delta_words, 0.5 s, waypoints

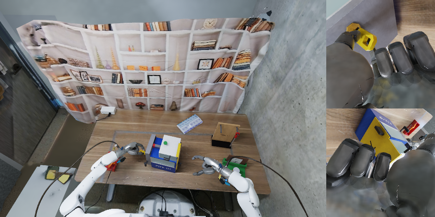R 187 1045 395, -74 66 -9, -9 -24 -97, 93, tips -71 -102 236, -71 -215 237, -21 -135 138, -1 -137 134, 13 -143 127. L -157 1180 563, 84 45 -30, 8 44 89, 7, tips -58 157 213, -58 173 213, -33 154 123, -15 157 118, 1 164 112. Camera 1343, -1 77 64, 100 1 0

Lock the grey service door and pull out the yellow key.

R right 0 open 2t500499500i500501500 L left 1 down 1 near 1 tipaway 19 ccw 1 tipright 6 close 7t500500500
